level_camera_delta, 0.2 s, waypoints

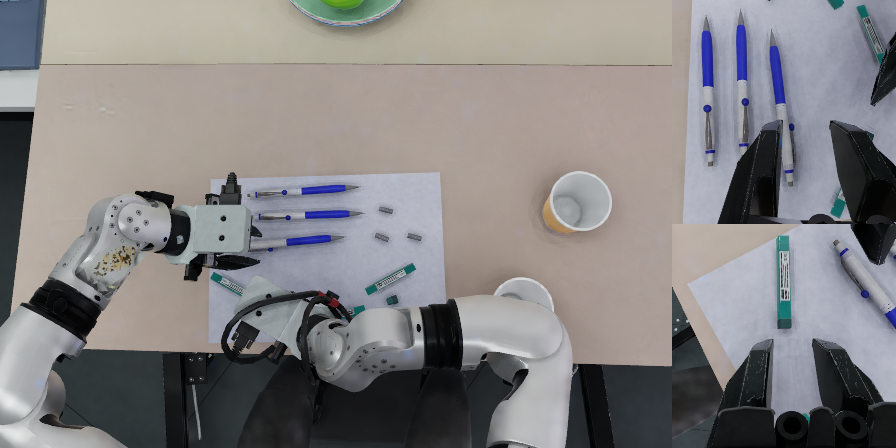R -113 823 46, -54 77 33, 49 -2 87, 23. L -138 795 116, 65 76 -4, -5 -1 -100, 28. Camera 864, -5 98 18, 100 5 0

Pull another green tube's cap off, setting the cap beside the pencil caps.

R496503500501500501501 L500499500500500500501
